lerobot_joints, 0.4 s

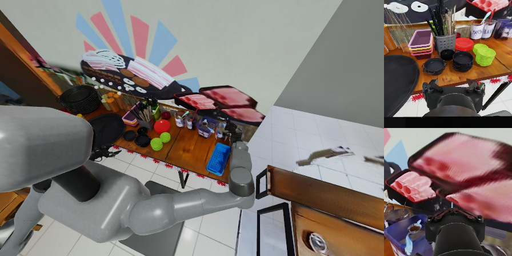R joints 34 29 -102 63 107 24 -25, 764 -411 245, 90 39 -16, 40 -92 1, 3. L joints 116 -70 -72 -136 -24 34 31, 294 344 124, 78 -19 -59, -23 -97 0, 89. Camera 12 -367 1018, 58 20 -79, 33 -95 0
{"right_j1.pos": 33.8, "right_j2.pos": 29.2, "right_j3.pos": -102.1, "right_j4.pos": 62.5, "right_j5.pos": 106.8, "right_j6.pos": 23.6, "right_j7.pos": -25.1, "right_grip.pos": 3, "left_j1.pos": 116.4, "left_j2.pos": -69.6, "left_j3.pos": -72.5, "left_j4.pos": -135.6, "left_j5.pos": -23.9, "left_j6.pos": 34.4, "left_j7.pos": 30.7, "left_grip.pos": 100}

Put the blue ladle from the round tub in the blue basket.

{"right_j1.pos": 36.3, "right_j2.pos": 27.8, "right_j3.pos": -102.5, "right_j4.pos": 64.4, "right_j5.pos": 105.8, "right_j6.pos": 22.4, "right_j7.pos": -24.3, "right_grip.pos": 0, "left_j1.pos": 116.4, "left_j2.pos": -69.6, "left_j3.pos": -72.5, "left_j4.pos": -135.6, "left_j5.pos": -23.9, "left_j6.pos": 34.4, "left_j7.pos": 30.7, "left_grip.pos": 100}
